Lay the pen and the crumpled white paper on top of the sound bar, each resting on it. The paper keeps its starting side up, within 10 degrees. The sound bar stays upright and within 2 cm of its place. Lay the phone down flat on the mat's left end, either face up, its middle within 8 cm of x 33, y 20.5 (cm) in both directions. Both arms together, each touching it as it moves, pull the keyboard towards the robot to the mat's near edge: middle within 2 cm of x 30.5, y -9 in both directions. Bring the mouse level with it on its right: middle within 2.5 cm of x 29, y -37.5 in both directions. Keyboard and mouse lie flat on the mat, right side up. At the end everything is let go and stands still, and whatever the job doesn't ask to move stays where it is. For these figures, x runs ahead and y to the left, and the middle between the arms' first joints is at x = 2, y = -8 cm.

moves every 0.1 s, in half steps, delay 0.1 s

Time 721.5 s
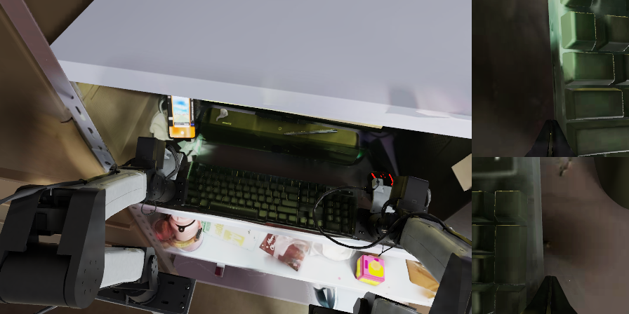C554 R583676327503590544598506481000 L465677350523588541597482483000

R520476500 L487472505
R508482500 L494480501
R498494498 L501490496
R495496497 L501492494
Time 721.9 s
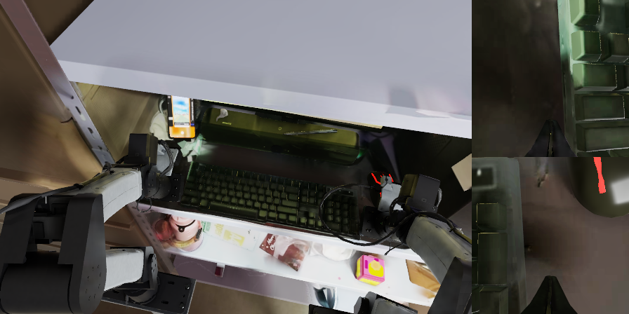C554 R585674327505589545598505480000 L464675351524588542597482483000

R496494501 L499492496
R498494500 L500492498
R498494502 L498490500
R498494502 L498490500
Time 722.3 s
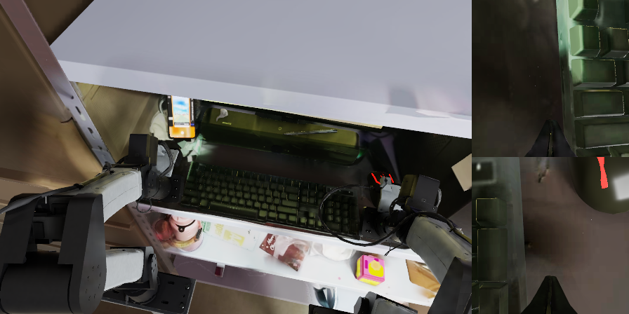C554 R585674327505590544598504480000 L464676350524588541597482482000

R498494502 L498490500
R498494502 L500490500
R498494502 L500490500
R498494502 L498492500
R498496500 L500492500
L500492500
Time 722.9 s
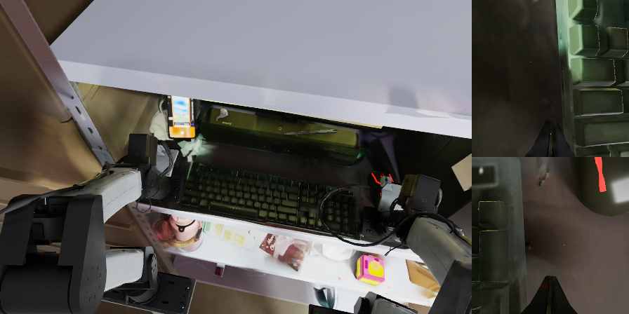C554 R585673327505589545598504480000 L464675350524588541597482482000

L500492500
L500492502
L500494502
L500494502
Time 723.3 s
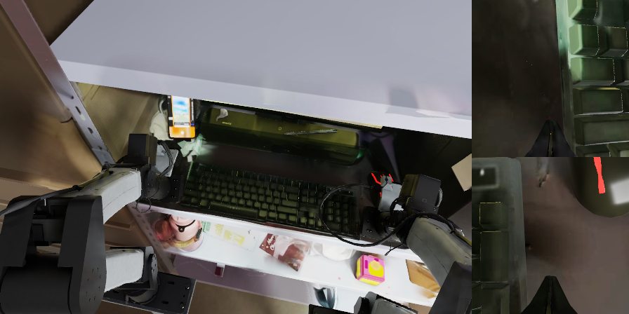C554 R585673327505589546598504480000 L464675350524588541597482482000

L500496500
L500496500
L500496500
L500496500
L500496500
L500496500
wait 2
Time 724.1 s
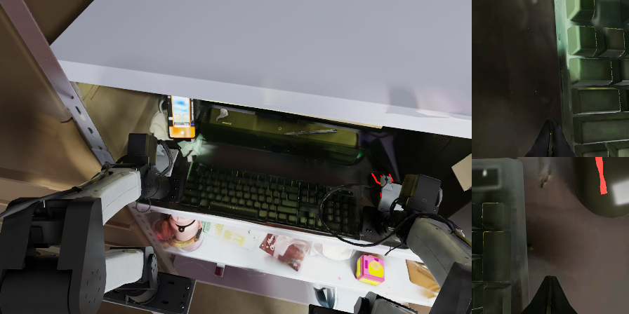C554 R585673327505589546598505481000 L464675350524588541597482482000

hold
hold
R500488502497500496514 L499472506
R501474506495498495508 L500448508
R512458520490494490516 L501424535515496503520
